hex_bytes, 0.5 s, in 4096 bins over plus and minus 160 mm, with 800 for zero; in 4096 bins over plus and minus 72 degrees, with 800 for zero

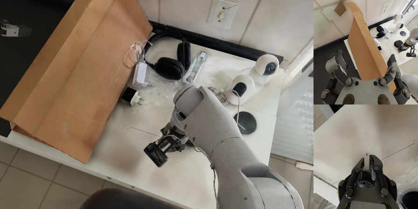R 34 866 219, -27 93 -24, -67 0 74, 14. L -322 472 430, 59 56 58, 71 -1 -71, 121. Camera 904, 0 92 40, 100 0 0

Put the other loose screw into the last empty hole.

7D480285C8027F4807E48800800800800800800000
